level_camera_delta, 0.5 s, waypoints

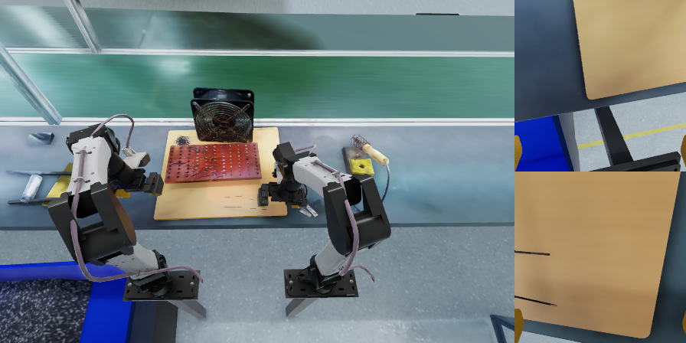R 87 841 401, -18 98 -1, 98 18 6, 94. L -325 747 389, 21 98 -1, 98 -21 -4, 94. Camera 872, 2 85 53, 100 -2 0

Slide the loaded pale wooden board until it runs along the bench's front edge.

R497507503498501502500 L500500500
